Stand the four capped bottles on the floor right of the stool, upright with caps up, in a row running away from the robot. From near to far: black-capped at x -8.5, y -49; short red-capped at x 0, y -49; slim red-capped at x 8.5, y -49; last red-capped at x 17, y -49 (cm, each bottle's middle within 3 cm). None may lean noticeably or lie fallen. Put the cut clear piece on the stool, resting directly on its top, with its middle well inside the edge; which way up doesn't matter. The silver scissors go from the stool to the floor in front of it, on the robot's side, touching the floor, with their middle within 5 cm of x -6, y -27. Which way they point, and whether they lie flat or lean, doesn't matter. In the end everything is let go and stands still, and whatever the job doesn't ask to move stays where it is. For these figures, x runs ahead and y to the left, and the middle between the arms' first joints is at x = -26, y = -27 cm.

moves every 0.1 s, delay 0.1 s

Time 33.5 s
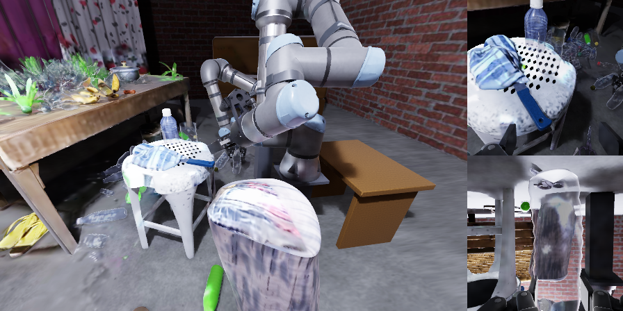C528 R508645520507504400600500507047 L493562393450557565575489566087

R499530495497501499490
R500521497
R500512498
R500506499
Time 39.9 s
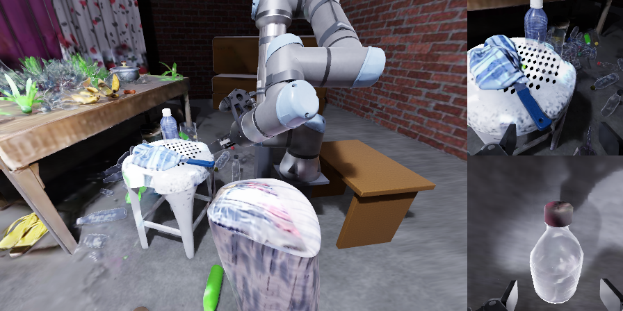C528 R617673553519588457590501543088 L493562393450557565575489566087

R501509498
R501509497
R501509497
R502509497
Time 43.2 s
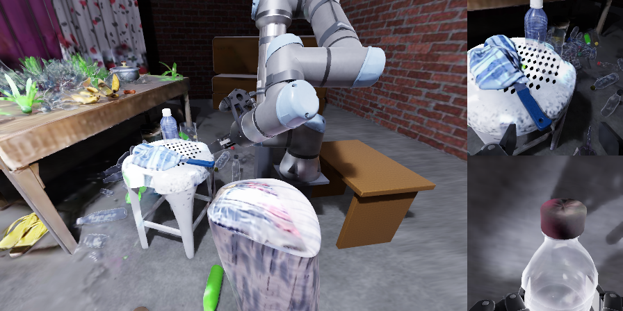C528 R620678548519588457591500541063 L493562393450557565575489566087

R460458523499517494490
R447466530498521492490
R434475534499524489490
R426482536499525487490
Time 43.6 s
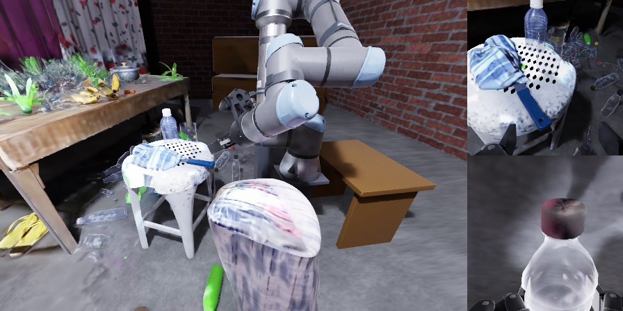C528 R612668553517587454595497530063 L493562393450557565575489566087

R420487534500524485490
R416490531501522484490
R414492527502521483490
R412494523503519482490
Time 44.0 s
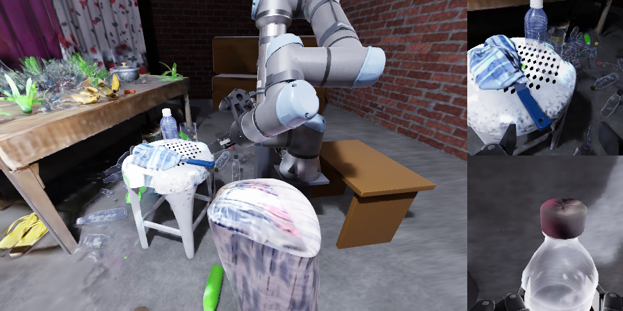C528 R593664562518585450598486510063 L493562393450557565575489566087

R411495518505519481490
R410496514506519480490
R409496509509520480490
R409496505511521479490
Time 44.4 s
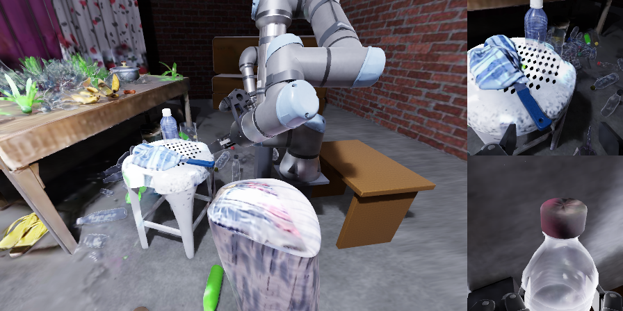C528 R572663568523584450595470494063 L493562393450557565575489566087

R409496499513522479490
R409496495515523479490
R411495488518524479490
R412495483521524480490
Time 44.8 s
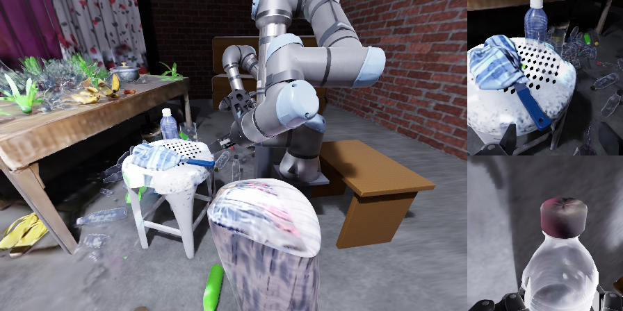C528 R550663569529584454586456474063 L493562393450557565575489566087

R416495477524524480490
R419494472526524481490
R423494466528523481490
R426494462530523482490
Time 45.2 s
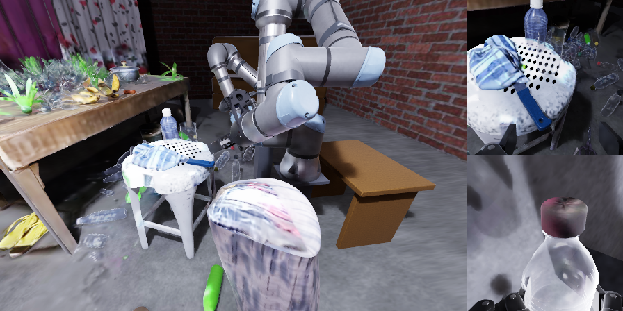C528 R530662564536586464570450449063 L493562393450557565575489566087

R428494457533521481490
R429494453534520481490
R430493449536518480490
R430493445538517478490
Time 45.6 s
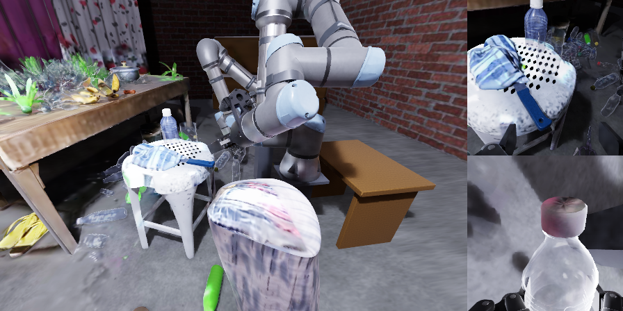C528 R512660555545587480550456426063 L493562393450557565575489566087

R434493440539515476490
R437493435540513473490
R450494432539509471490
R461496429538507469490
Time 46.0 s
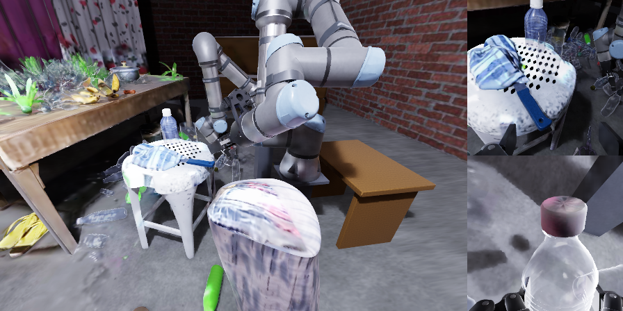C528 R496659542561579499532474409063 L493562393450557565575489566087

R478503434532504469490
R489510440528503471490
R497522453520501477490
R502532465515501482490
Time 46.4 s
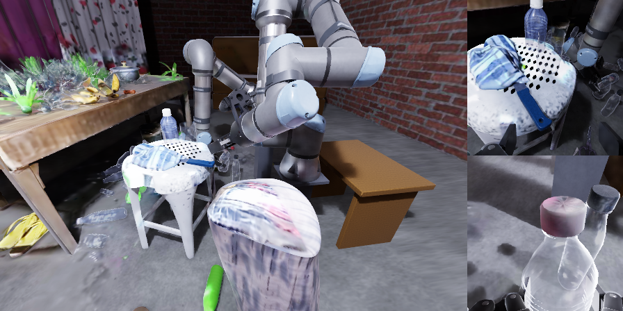C528 R489660526579559515524493403063 L493562393450557565575489566087

R503535477509500488490
R503536486505500493490
R502527492503500496490
R502518496
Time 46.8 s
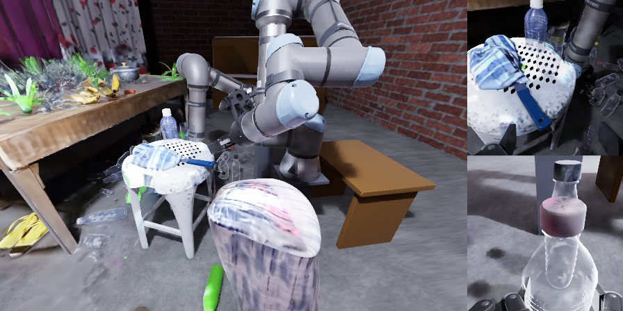C528 R489668520586548520523499403063 L493562393450557565575489566087

R501510498
R501505499
R501502499
hold
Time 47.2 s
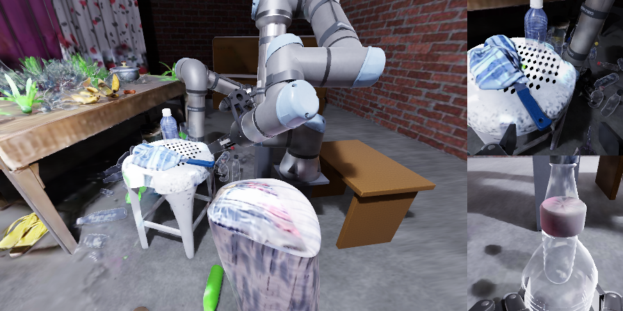C528 R489671519586547520523500403063 L493562393450557565575489566087

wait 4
R500505500
R500510501
R500514500
R499516500
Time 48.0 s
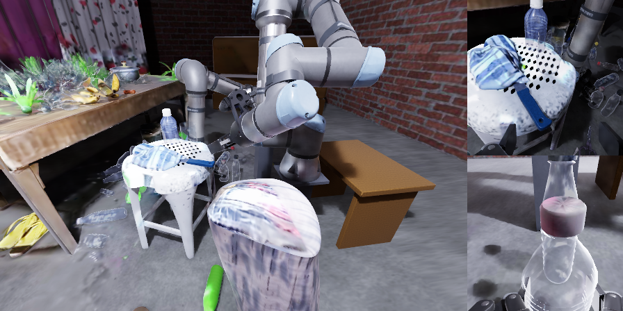C528 R490672519586546520523500403063 L493562393450557565575489566087

R499515500
R499513500
R500510500
R500508500
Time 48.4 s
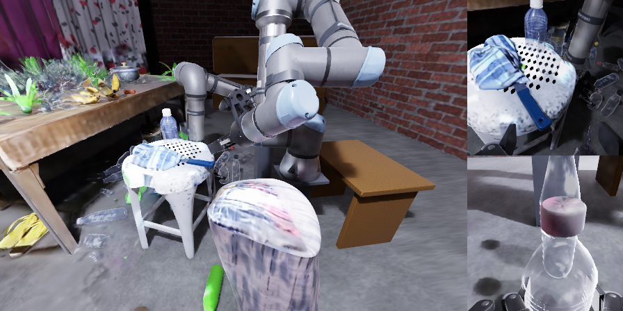C528 R490676519586546520523500403063 L493562393450557565575489566087

R500505500500500500525
R499503500500500500525
R499502500500500500525
R499501500500500500524
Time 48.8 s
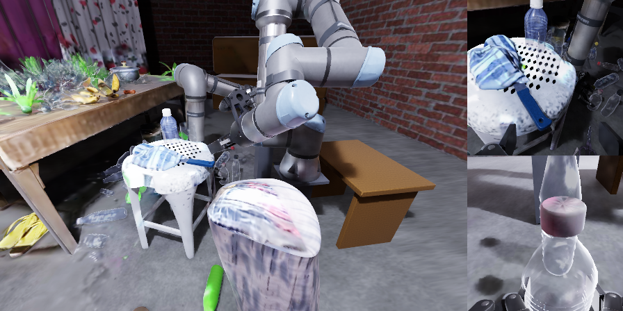C528 R490677519586546520523500403067 L493562393450557565575489566087

R491496498500500500519
R482491496
R465481493
R451473490
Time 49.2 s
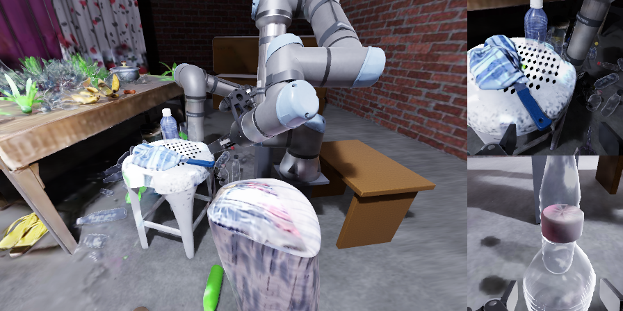C528 R487676518586546521523500403087 L493562393450557565575489566087

R444469495499501502500
R442467501498501503500
R448470519497501506500
R454473535497502508500
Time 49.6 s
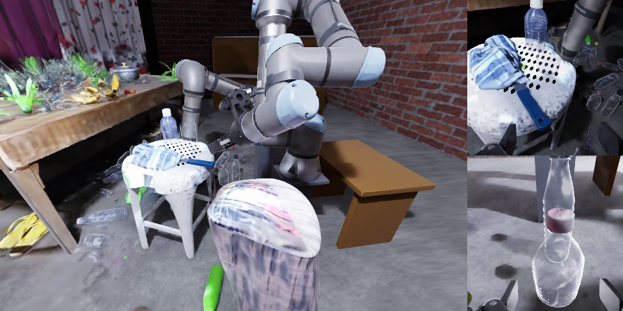C528 R474669517586547520522500403087 L493562393450557565575489566087

R460476559496500511500
R465479579496499513500
R470482595496497514500
R474484605496495515500
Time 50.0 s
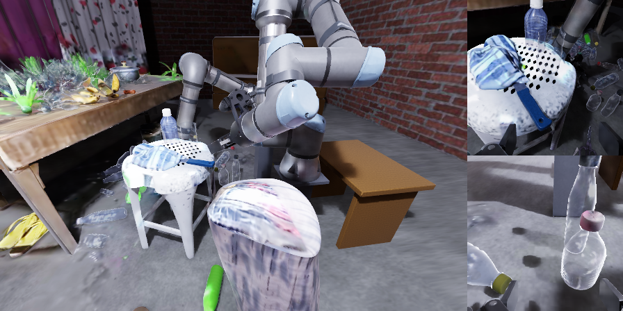C528 R466665529582554518522499402087 L493562393450557565575489566087

R479487612496494515500
R482489615496493515500
R485491617496493515500
R487492618496493515500
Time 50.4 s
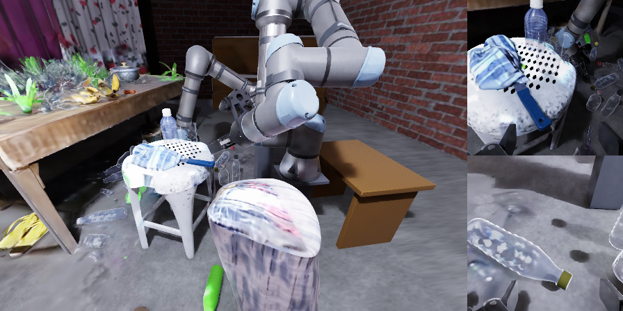C528 R460662555574564519527498404087 L493562393450557565575489566087

R489493618496493515500
R491495618496493515500
R494498618496493515500
R496501618496493515500
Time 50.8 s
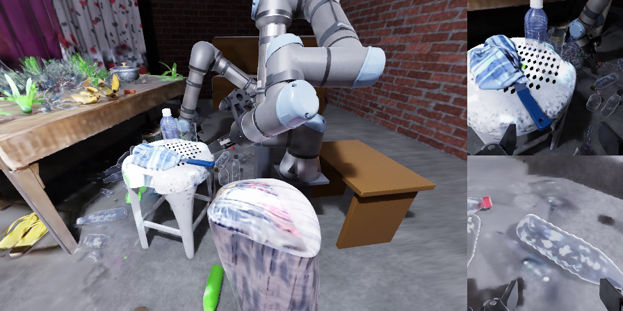C528 R457661583564574521532498405087 L493562393450557565575489566087

R499507614496493514500
R502511610496493514500
R507520595497494511500
R513528581497495509500
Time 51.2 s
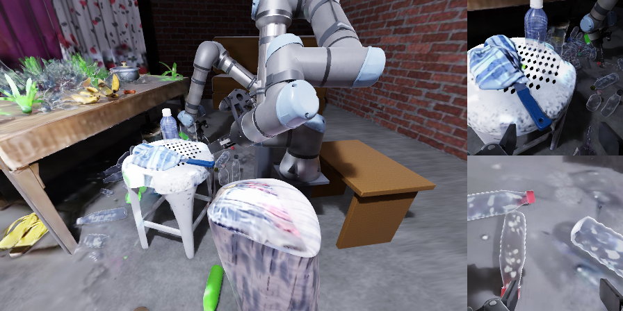C528 R457663613552583521538499408087 L493562393450557565575489566087

R517533561498497506500
R519537545499498504500
R519535530
R517532520
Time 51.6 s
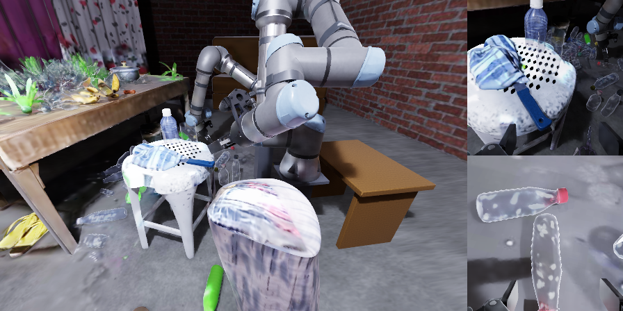C528 R460670626548585521541499409087 L493562393450557565575489566087

R513523512
R508515507
R505508504
R502504502
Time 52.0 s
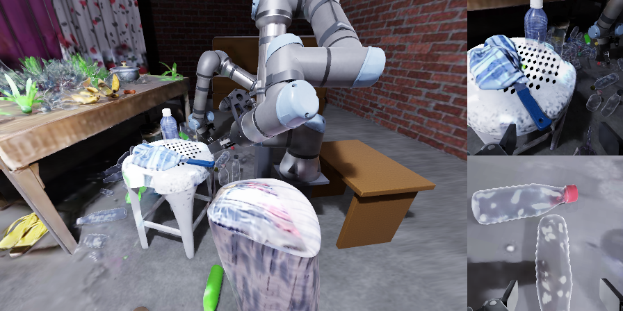C528 R464676630547586521541500409087 L493562393450557565575489566087

R501501502
hold
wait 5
R497502499500500500492
R495505499500501500492
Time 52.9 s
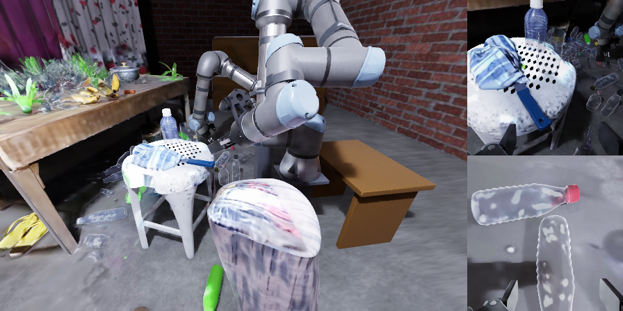C528 R464676630547586521541500409087 L493562393450557565575489566087

R495508499500501500487
R496510498500501500487
R498511499500501500494
R499511499500501500495
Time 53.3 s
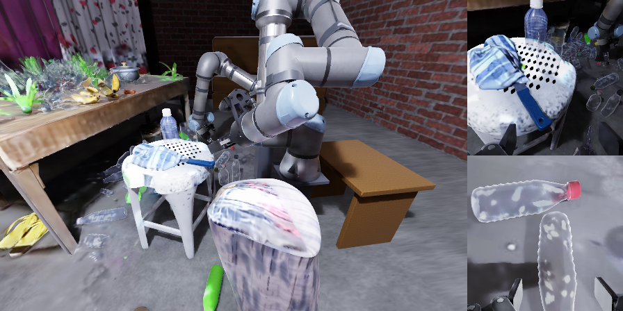C528 R463678630547586521541500409074 L493562393450557565575489566087

R501510500
R501510500
R503509501
R503509501
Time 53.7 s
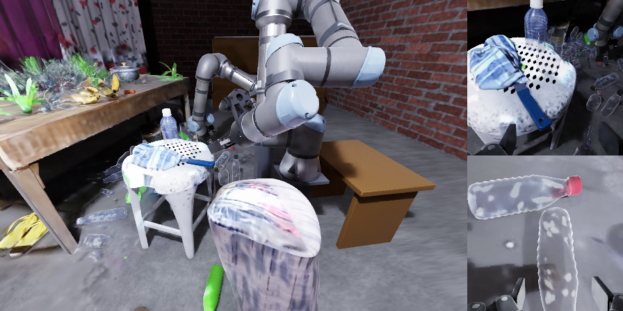C528 R463680630547586521540500408074 L493562393450557565575489566087

R504509501
R504509501
R505509502
R505509502
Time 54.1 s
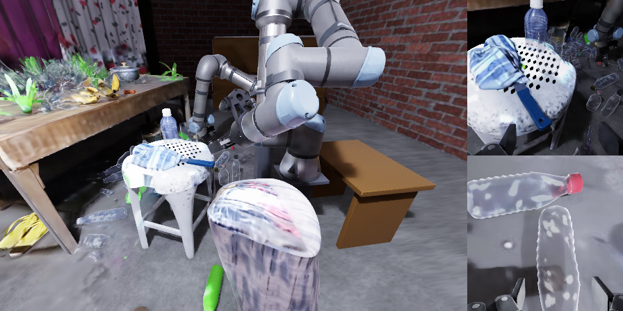C528 R464682631547586521540500408074 L493562393450557565575489566087

R506510502
R506510502
R506511502
R506511502
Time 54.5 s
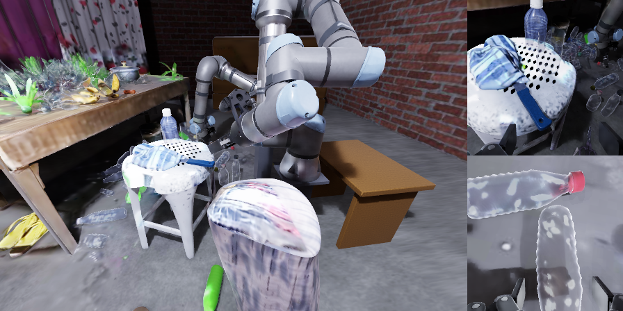C528 R465684631547586521540500408074 L493562393450557565575489566087

R505509502500500500485
R503506501500500500485
R502504500500500500460
R501502500500500500460
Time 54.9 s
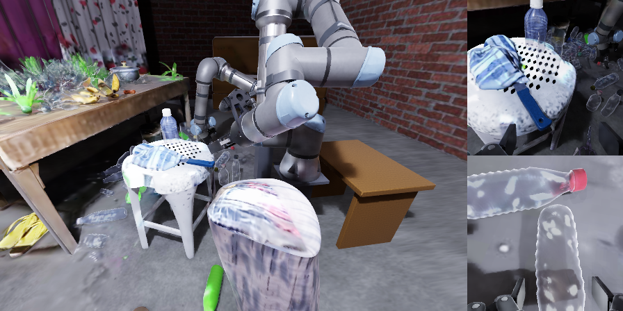C528 R466686632547586521540500408067 L493562393450557565575489566087

R501500500500500500460
R500500500500500500460
R500500500500500500460
R500500500500500500460
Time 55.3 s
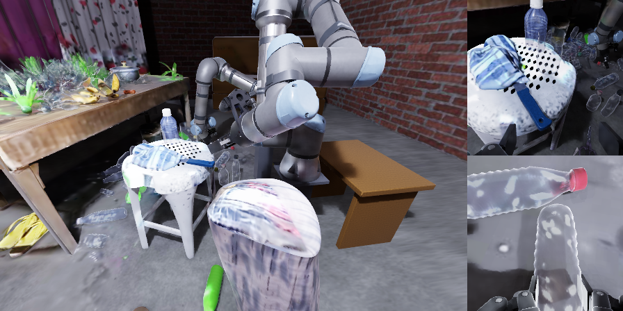C528 R466687632547586521540500408046 L493562393450557565575489566087

R500500500500500500460
R500500499
R500490500
R500481500
R500464497499499501490
R500449495
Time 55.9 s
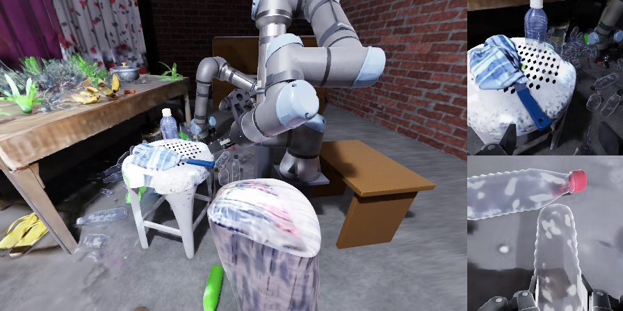C528 R466685632547586521540500408046 L493562393450557565575489566087

R499442484497493505490
R499439473495489509490
R498443454491481515490
R498448439488474520490
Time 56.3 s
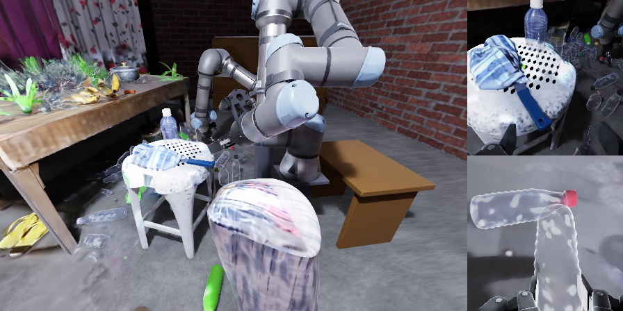C528 R466671628542588521545500411046 L493562393450557565575489566087

R497455424483468524490
R497459414480464526490
R497464408476462526490
R498467404474461525490
